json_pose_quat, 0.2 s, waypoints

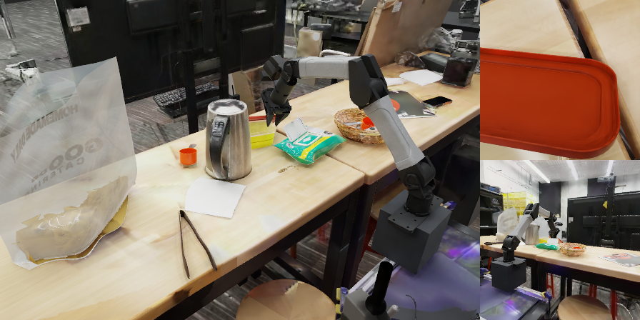R 552 2 69, 52 -11 -85, -38 -92 -11, 30. Camera -287 938 679, 63 -58 -52, -68 -73 0
{"arm": {"position": [0.552, 0.002, 0.069], "rotation": [0.000, 0.940, -0.203, 0.276], "gripper": 0.030}}

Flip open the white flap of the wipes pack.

{"arm": {"position": [0.552, 0.001, 0.072], "rotation": [-0.002, 0.939, -0.202, 0.279], "gripper": 0.031}}
